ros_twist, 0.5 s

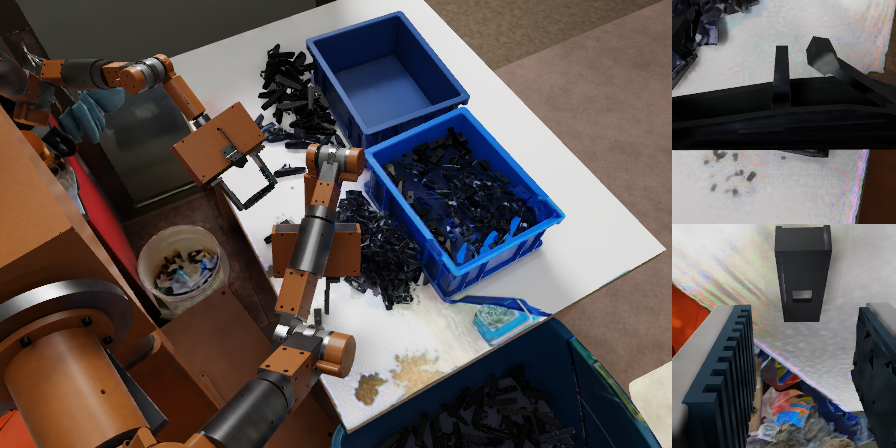R 329 -138 42, -39 -47 -79, 80 -60 -3, 27. L 364 104 117, 9 -80 -60, -99 -12 1, 76. Camera 113 -465 988, 32 40 -86, 78 -63 0

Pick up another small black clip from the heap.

right_twist: {linear: {x: 0.009, y: 0.002, z: 0.020}, angular: {x: 0.26, y: -0.25, z: 0.01}}
right_gripper: {position: 0.044}
left_twist: {linear: {x: 0.000, y: 0.000, z: 0.000}, angular: {x: 0.00, y: 0.00, z: 0.00}}
left_gripper: {position: 0.060}
